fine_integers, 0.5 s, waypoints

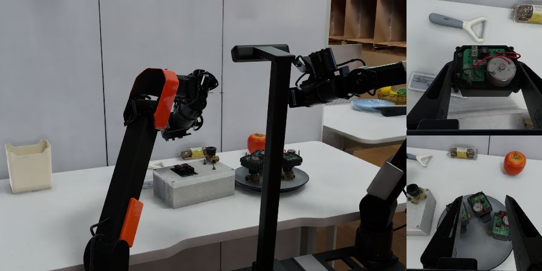R 271 -230 253, 93 15 -34, 16 -99 -1, 44. L 434 43 158, 81 2 -59, 9 -99 8, 64. Camera -902 494 528, 89 -36 -26, -38 -93 0
27098,-22991,25344,-24879,-1866,-17453,4409,43405,4323,15755,27692,1805,14055,6438

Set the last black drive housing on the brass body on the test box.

27093,-22979,25368,-24860,-1843,-17465,4474,39779,-2735,16829,25973,61,17489,5162
